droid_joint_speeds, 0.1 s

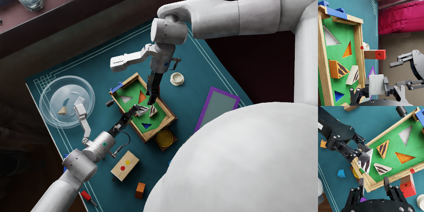R joints 88 39 -103 -97 84 59 26, 338 -35 189, -23 41 -88, 85 -35 -39, 39. L joints -29 62 75 -111 -126 12 -4, 329 34 156, 35 -85 -39, 4 -40 91, 27. Camera 124 56 916, 22 -14 -97, -52 -86 0

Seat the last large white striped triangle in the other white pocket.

[-0.07, -0.02, 0.09, 0.03, 0.26, 0.08, -0.26, 0.45, 0.18, -0.08, -0.03, -0.13, -0.51, -0.37, 0.18, 0.78]
